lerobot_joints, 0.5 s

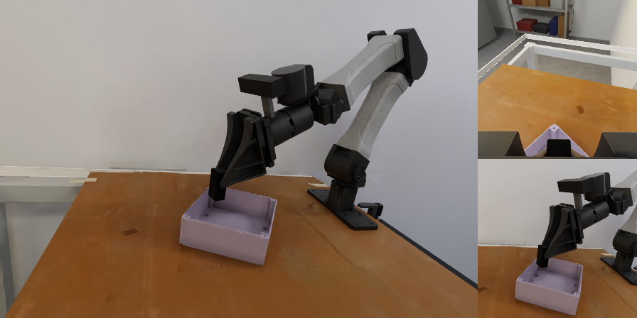R joints 16 66 26 16 -1 0, 331 97 105, 88 27 -40, 29 -96 0, 22. Camera 449 517 271, -30 -91 -28, -95 27 14
{"j1.pos": 16.0, "j2.pos": 66.3, "j3.pos": 26.2, "j4.pos": 16.2, "j5.pos": -0.8, "j6.pos": -0.4, "grip.pos": 29}

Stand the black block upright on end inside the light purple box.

{"j1.pos": 15.9, "j2.pos": 74.8, "j3.pos": 19.7, "j4.pos": 31.3, "j5.pos": -0.9, "j6.pos": -0.4, "grip.pos": 0}
